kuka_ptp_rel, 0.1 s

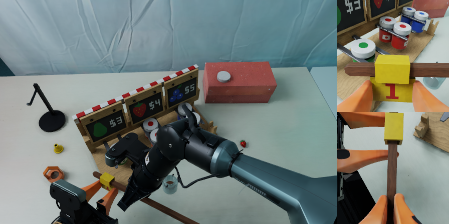R joints 46 94 -68 28 57 -18, 184 21 177, -10 42 -90, 77 -54 -34, 10. L joints -71 81 -5 -43 -53 5, 210 97 135, 79 -49 -37, -48 -87 12, 43. Camera -13 -46 746, 59 -3 -80, -5 -100 0

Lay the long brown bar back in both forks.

R: PTP_REL {A1 -0.27, A2 -0.05, A3 0.26, A4 0.63, A5 -0.60, A6 -1.20}
R: GRIP(0.0)
L: PTP_REL {A1 0.04, A2 -0.11, A3 -0.37, A4 -0.50, A5 0.26, A6 1.29}
L: GRIP(0.0)
